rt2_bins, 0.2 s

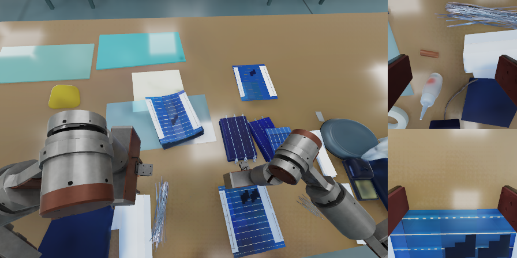R 433 -81 15, 13 1 -99, 11 -99 0, 78. L 420 249 168, 1 -1 -100, -100 0 -1, 71. Camera 311 125 676, 44 -6 -89, -4 -100 5

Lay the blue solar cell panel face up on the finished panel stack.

0 127 128 128 128 128 128 19 128 128 128 128 128 128 43
